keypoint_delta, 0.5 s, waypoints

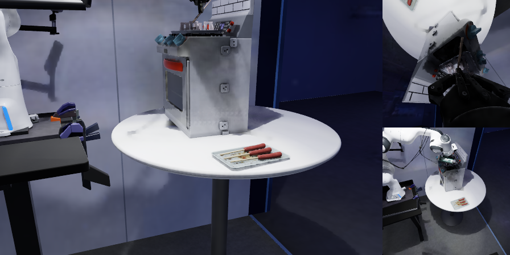R 34 -91 1137, 11 85 51, -95 -7 32, 4. Camera 367, 0 29 96, 100 0 0

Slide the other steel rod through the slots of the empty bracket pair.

R473451699485498508492506491
